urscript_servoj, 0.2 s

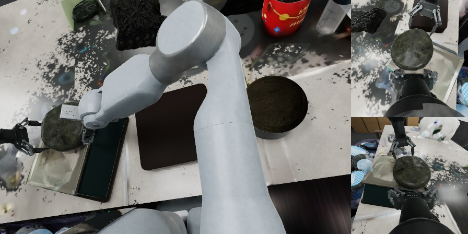R joints -155 -88 91 92 96 -22 12, 414 257 147, 19 62 -76, 97 -21 8, 102. L joints 100 10 -38 -92 -32 8 57, 413 434 148, 14 -31 -94, -97 -21 -7, 102. Camera 105 -226 867, 34 18 -92, -16 -96 -24
servoj([-2.6983, -1.5371, 1.5938, 1.6039, 1.6745, -0.3879, 0.2013]) # right
rq_move(0) # right
servoj([1.7524, 0.1766, -0.6719, -1.6083, -0.5622, 0.1368, 0.9961]) # left
rq_move(0) # left

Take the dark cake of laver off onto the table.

servoj([-2.6818, -1.5361, 1.6259, 1.6218, 1.6801, -0.3780, 0.1952]) # right
servoj([1.7082, 0.1626, -0.6743, -1.6360, -0.5730, 0.1379, 1.0378]) # left
